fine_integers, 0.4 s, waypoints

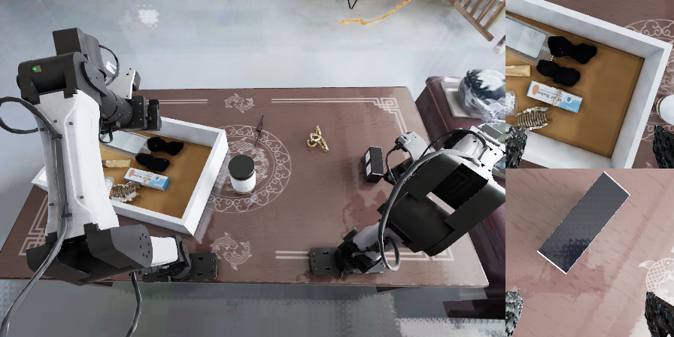R 224 -405 104, 42 15 -89, 45 -89 7, 94. L 274 278 298, 44 1 -90, 1 -100 0, 94. Camera -119 13 746, 50 1 -87, -4 -100 -3
22402,-40525,10357,-29306,-7235,-7127,9364,27417,27777,29849,-30545,-181,-7109,9400

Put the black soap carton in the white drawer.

28093,-38132,11957,-30698,1344,-6683,9400,27414,27774,29852,-30546,-179,-7110,9400
